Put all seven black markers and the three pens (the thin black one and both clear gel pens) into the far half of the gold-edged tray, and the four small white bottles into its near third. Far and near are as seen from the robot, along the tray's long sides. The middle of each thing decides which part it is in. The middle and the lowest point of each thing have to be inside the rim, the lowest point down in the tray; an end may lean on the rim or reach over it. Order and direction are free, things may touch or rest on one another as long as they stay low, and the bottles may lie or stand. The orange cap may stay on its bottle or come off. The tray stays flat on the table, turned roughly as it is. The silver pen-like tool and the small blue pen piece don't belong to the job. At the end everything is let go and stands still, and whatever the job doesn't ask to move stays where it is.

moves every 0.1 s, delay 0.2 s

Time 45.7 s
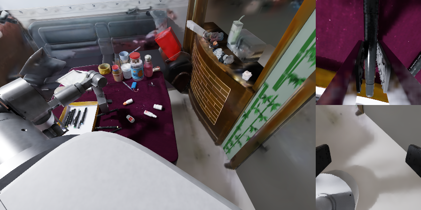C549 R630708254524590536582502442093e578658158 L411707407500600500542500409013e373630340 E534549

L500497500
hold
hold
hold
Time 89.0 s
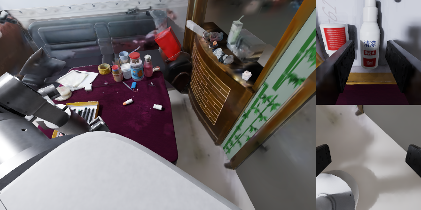C549 R630708254524590536582502442093e578658158 L358707365500600500600500509037e419651323 E534549

L500488500501500500517
L500493500
hold
hold
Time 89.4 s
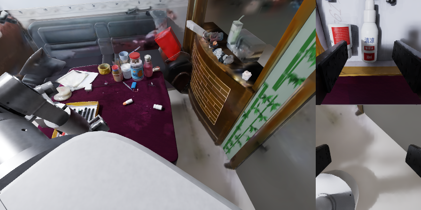C549 R630708254524590536582502442093e578658158 L358703365500600501600500510053e419650325 E534549

hold
L502500505500502500500e499499502
L507501517501504499500e499498505
L513501532502508499500e499497508
L521501546503512499500e499495512
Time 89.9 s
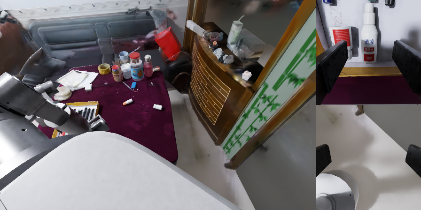C549 R630708254524590536582502442093e578658158 L359703368500600501600499506053e418650326 E534549

L529500558504514498500e499493516
L538499565504517498500e498491519
L547498569504519498500e499490521
L555498568504520498500e499488523
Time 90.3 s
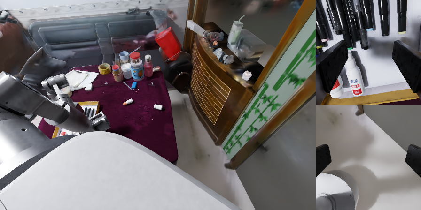C549 R630708254524590536582502442093e578658158 L372703392503600506599498485053e418646333 E534549

L562497565503521498500e500486524
L567497559503521499500e500484526
L569497552502521499500e501484525
L566499541500520500500e501482527
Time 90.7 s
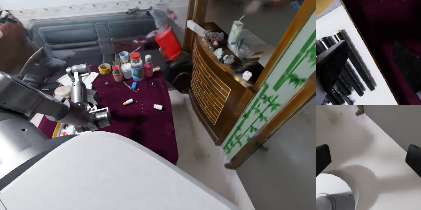C549 R630708254524590536582502442093e578658158 L398702421508599509589497454053e418641343 E534549

L562500533500518501500e502481525
L556503525499516502500e502482523
L549505517499515503500e503481522
L539505511498513503500e503482520
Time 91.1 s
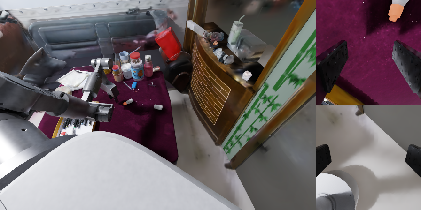C549 R630708254524590536582502442093e578658158 L425703435509599506573497431053e418633353 E534549

L531506507498510504500e502482519
L523506505498508504500e502485516
L515507502498507504500e503487513
L509505502499505503500e502490509
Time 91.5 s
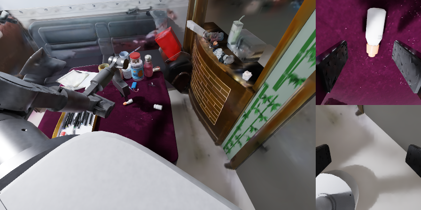C549 R630708254524590536582502442093e578658158 L439706439504600501560499420053e419626361 E534549

L506504501499503502500e501493507
L503502501500502502500e500496504
Le500499501
hold
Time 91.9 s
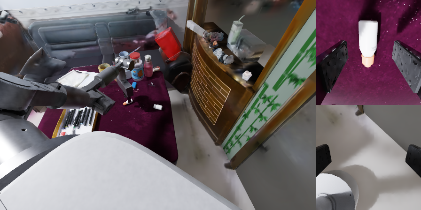C549 R630708254524590536582502442093e578658158 L442708439500600500556500417053e420622365 E534549

hold
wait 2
L500505500
L500511500500501500500
L500513500
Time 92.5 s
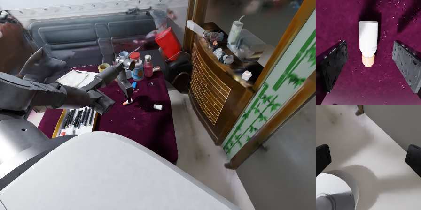C549 R630708254524590536582502442093e578658158 L442708440500600501556501417053e420622365 E534549

L501513500
L501513500
L500512500
L501508501
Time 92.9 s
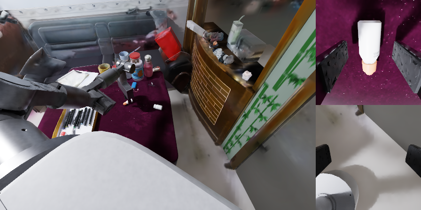C549 R630708254524590536582502442093e578658158 L442714439499600500555501417053e421621365 E534549

L501505501
L500502500500501500462
L500501500500501500463
L500501500500500500482
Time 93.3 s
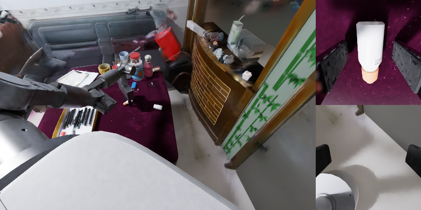C549 R630708254524590536582502442093e578658158 L442717440499600500555501416034e423621366 E534549

L501500500500500499490
L499495499500500500490
L497489499500500500490
L498493499
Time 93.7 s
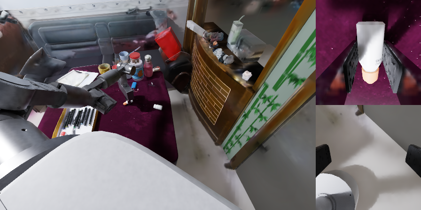C549 R630708254524590536582502442093e578658158 L443716440500600501554501416026e422621365 E534549

L499492500
L499488500
L500487500
L500487500
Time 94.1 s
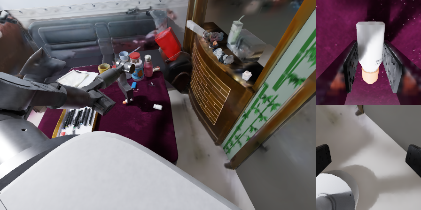C549 R630708254524590536582502442093e578658158 L442711440500600501554501416026e420622365 E534549

L500491500
L500497500
hold
hold
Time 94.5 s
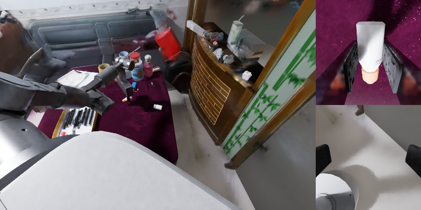C549 R630708254524590536582502442093e578658158 L442707440500600501554501416026e419622365 E534549

hold
L500500500e500501499
L499497501501499499490e500503497
L498494502501497497490e500506494
L496493502502496496490e502508492
L493490503503494496490e502512489
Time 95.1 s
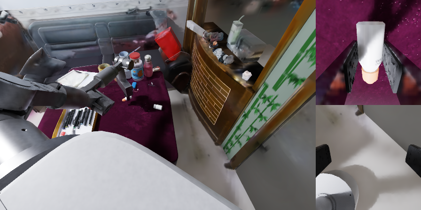C549 R630708254524590536582502442093e578658158 L441706440502600502557500418026e419623363 E534549

L486489502503492496490e502513487
L478489500504491496490e503516484
L470490496504489496490e504518481
L461492489503486497490e504517480
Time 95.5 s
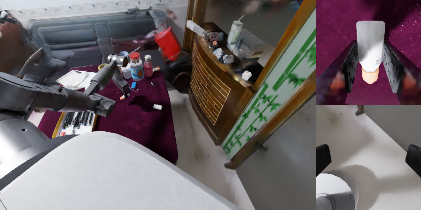C549 R630708254524590536582502442093e578658158 L435701441508599508565501424026e421629358 E534549

L452495482502484498490e505517479
L444498474501482498490e506517478
L439501464500480499490e506517477
L437504453499479500490e507516476
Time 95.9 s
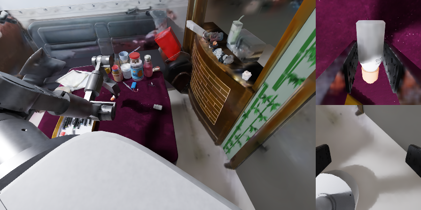C549 R630708254524590536582502442093e578658158 L415698434510599514581500442026e423636349 E534549

L438507442497478501490e508515476
L441509434495478501490e508513477
L447510429495479501490e507512479
L455509427494480501490e507511480
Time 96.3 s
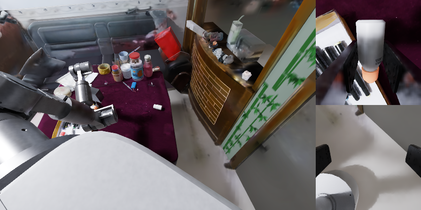C549 R630708254524590536582502442093e578658158 L388700410504599512596499472026e426643339 E534549

L464507428494481501490e507509482
L472506435494484501490e507507484
L480505445495487501490e505506488
L488503460496490501490e504504491
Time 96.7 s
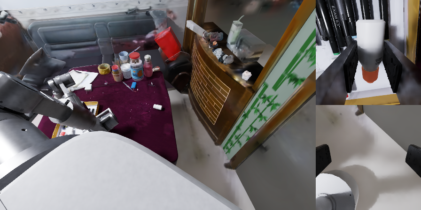C549 R630708254524590536582502442093e578658158 L371703380501600504600499500026e429647331 E534549

L494501477498495500490e502502495
L498500491e500501498
L499500498
hold
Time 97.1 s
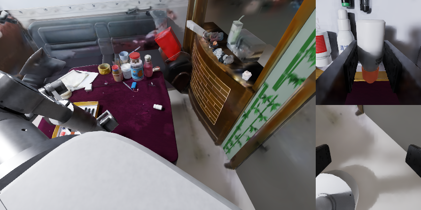C549 R630708254524590536582502442093e578658158 L368704369500600501600500509026e430648328 E534549

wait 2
L502507499
L503512498
L502508498
L500509499
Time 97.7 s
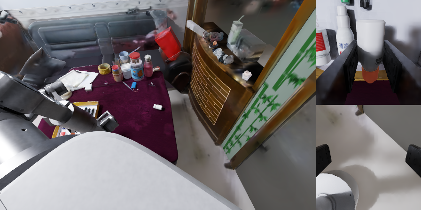C549 R630708254524590536582502442093e578658158 L368706368500600501600500508026e430648327 E534549

L500513500
L500514499
L500514499
L500514500
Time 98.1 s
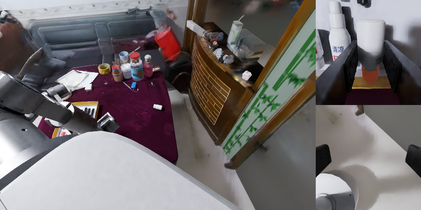C549 R630708254524590536582502442093e578658158 L368711368500600501600500508026e431649326 E534549

L500508500
L500504499
L500504500
L500502500500499500514
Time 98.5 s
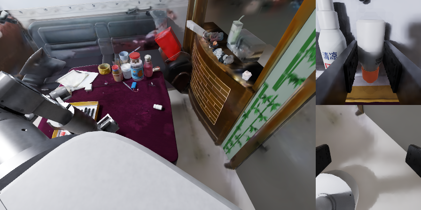C549 R630708254524590536582502442093e578658158 L368715368500600500600500508026e431650324 E534549

L500500500500499500509
L500494500
L500488500
L500487500
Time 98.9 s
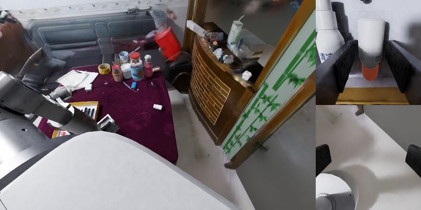C549 R630708254524590536582502442093e578658158 L369715368500600501600500509036e431650324 E534549

L500487500
L500487500
L500487500
L499491500
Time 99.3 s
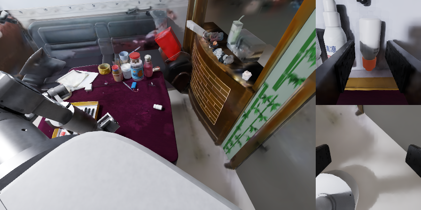C549 R630708254524590536582502442093e578658158 L369709368500600501600500509036e431649326 E534549

L499491500
L500487499
L500486500
L500487500
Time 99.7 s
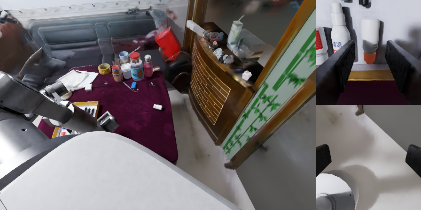C549 R630708254524590536582502442093e578658158 L368704367500600501600500509036e431648328 E534549

L500487500
L500486500
L500491500
L500492500500500500524
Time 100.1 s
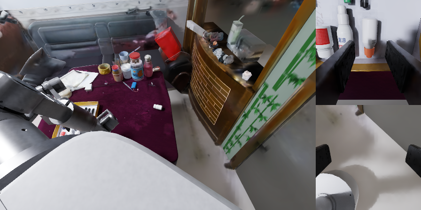C549 R630708254524590536582502442093e578658158 L369698367500600501600500509036e430647330 E534549

L500489500500500500524
L499493500500500500506
hold
hold
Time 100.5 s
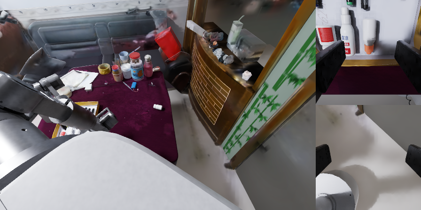C549 R630708254524590536582502442093e578658158 L368694368500600501600500509060e429647331 E534549

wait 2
L503501504500502500500e501500501
L511504517500508499500e504498503
L522507533501515499500e506497505
L535510547501521499500e510496507
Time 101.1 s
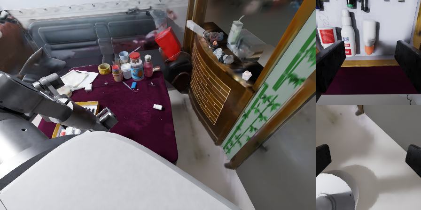C549 R630708254524590536582502442093e578658158 L370695370500600500600500504060e430646333 E534549

L549513557501528498500e513493510
L564513563502532497500e516491512
L578512566503535498500e519490512
L591511563503538498500e521488513
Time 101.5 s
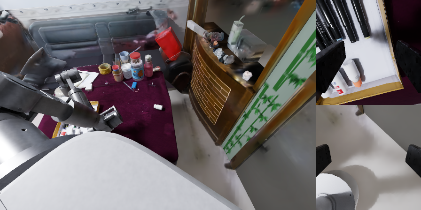C549 R630708254524590536582502442093e578658158 L391700394503600501593497464060e435643336 E534549

L601509556503540498500e522486514
L606506548504540499500e523485515
L608505536504539500500e524484514
L605504525503538501500e524483514
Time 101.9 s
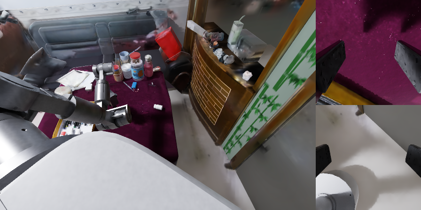C549 R630708254524590536582502442093e578658158 L433704419507600503556499417060e444637342 E534549

L598501515503536501500e524482513
L587500508504532502500e523483511
L576501502504528503500e521484508
L561500498503524503500e518485508
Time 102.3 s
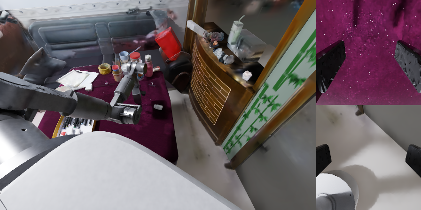C549 R630708254524590536582502442093e578658158 L476705427506600505505504400060e454630347 E534549

L547500496502520503500e515487506
L533500497502514502500e511491504
L518500498501508501500e506495502
L506500499e502498501
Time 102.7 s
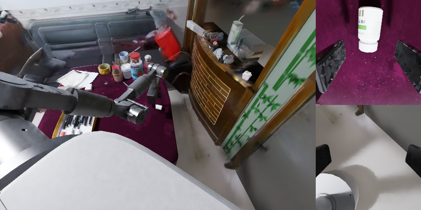C549 R630708254524590536582502442093e578658158 L497706426504600507474508404060e461625350 E534549

hold
hold
hold
hold
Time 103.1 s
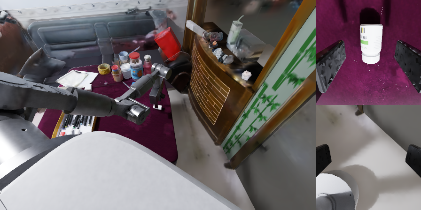C549 R630708254524590536582502442093e578658158 L499706426504600507471508404060e461624351 E534549

L499505501
L497510502
L498513502
L499514501
L500513500
L500513500
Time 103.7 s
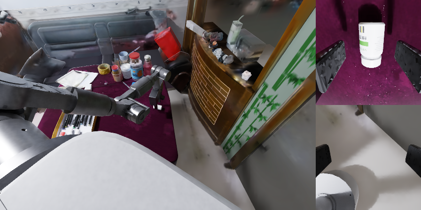C549 R630708254524590536582502442093e578658158 L498711426504600507471507405060e461624351 E534549

L500512500
L500508500
L500505500
L500503500501500500463
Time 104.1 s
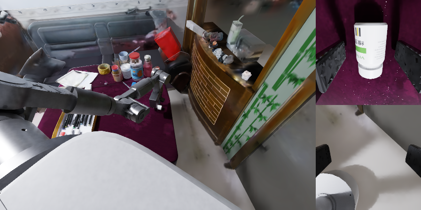C549 R630708254524590536582502442093e578658158 L498716426504600507471507405060e461623352 E534549

L500501501501500500463
L499501500500500500482
L500500500500500500490
L500494499500500500490
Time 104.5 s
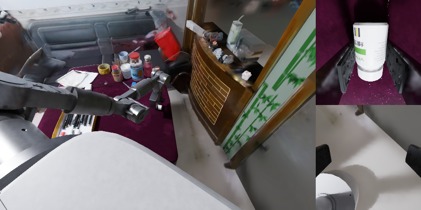C549 R630708254524590536582502442093e578658158 L498716427504600507471508405032e461624351 E534549

L500489498500500500491
L500493498
L500493499
L500488500
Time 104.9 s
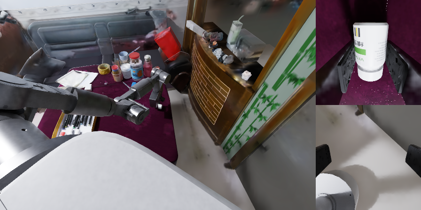C549 R630708254524590536582502442093e578658158 L498713426504600508471509405032e461624351 E534549

L500486500
L500486500
L500487500
L500492500
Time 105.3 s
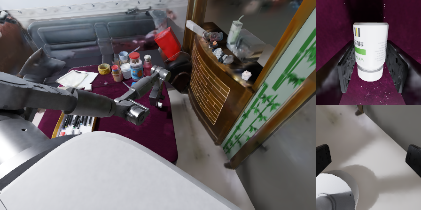C549 R630708254524590536582502442093e578658158 L498707426504600508471509405032e461625350 E534549

L500497500
hold
hold
hold
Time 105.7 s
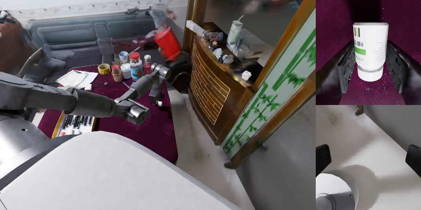C549 R630708254524590536582502442093e578658158 L498705426504600508471509405032e461625350 E534549

L496501499500498500490e498502499
L485502497498491498490e494508495
L470504495497483497490e489514491
L454505492496475497490e484520486
L437507487495468497490e479525481
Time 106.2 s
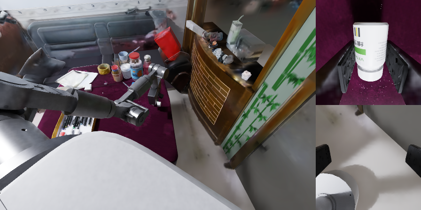C549 R630708254524590536582502442093e578658158 L492706425506600506485507401032e458629347 E534549

L420506482495463497490e475528477
L405505474495458498490e473529472
L393502465496454500490e471528470
L386498455497453502490e470526468
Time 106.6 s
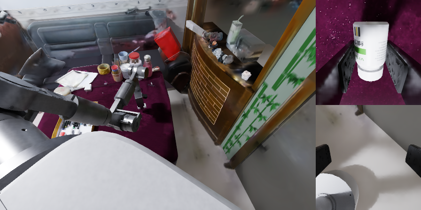C549 R630708254524590536582502442093e578658158 L459708417509600503540499409032e449639338 E534549

L386494444497453504490e471523468
L391488437497454505490e472519469
L401484433499458505490e474516471
L418481436500463506490e477513473
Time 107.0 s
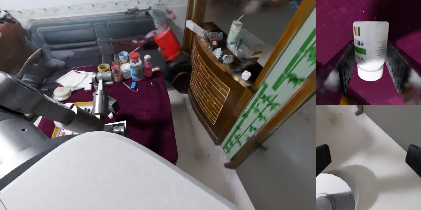C549 R630708254524590536582502442093e578658158 L410705394502600503591499459032e437649325 E534549

L435481443500469506490e481510478
L454485456500478505490e486507484
L475491474500487503490e492504490
L491497490500495501490e497501496
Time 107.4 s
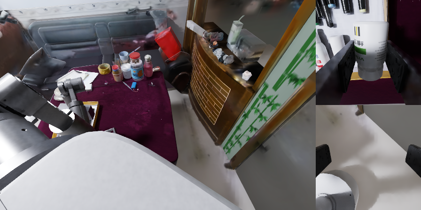C549 R630708254524590536582502442093e578658158 L381697370493600502600507505032e429653316 E534549

L498500498
hold
hold
hold
